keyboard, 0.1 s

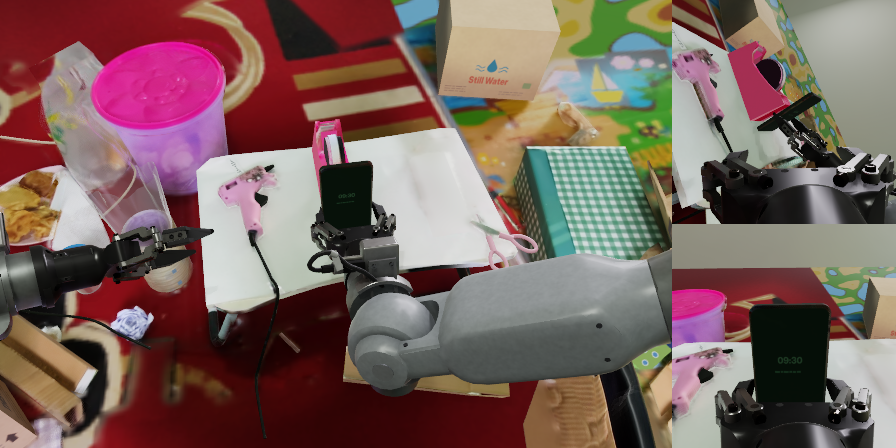R 17 621 489, -15 38 91, 99 0 16, 79. L -177 546 371, 83 31 46, 46 -85 -25, 96. Camera 689, 0 81 59, 100 0 0

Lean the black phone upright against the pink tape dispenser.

R> a1 x41 L> a1 f1 s1
